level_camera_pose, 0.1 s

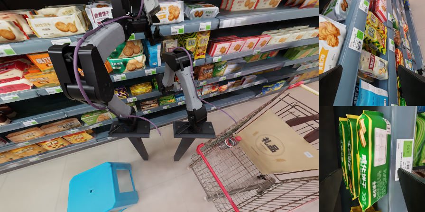R 56 619 708, 40 48 78, 18 79 -58, 87. L 6 171 601, 90 6 42, 31 58 -75, 87. Camera 441, -1 79 61, 100 1 0
R514655427540548578518579442087 L501543400590506542531558425087

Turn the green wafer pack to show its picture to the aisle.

R514658430540549577519578440087 L501542400590506542531558425087
